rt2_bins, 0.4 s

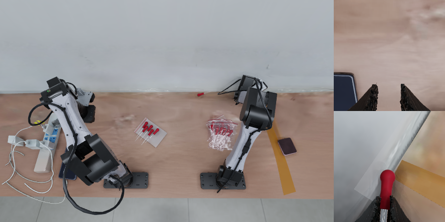R 487 -466 14, 47 -68 -57, -87 -47 -16, 11. L 227 370 179, 17 0 -99, 0 -100 0, 25. Camera -105 28 859, 48 1 -88, 1 -100 -1

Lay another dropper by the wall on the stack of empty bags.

0 106 129 170 128 128 128 255 128 128 128 128 128 128 189
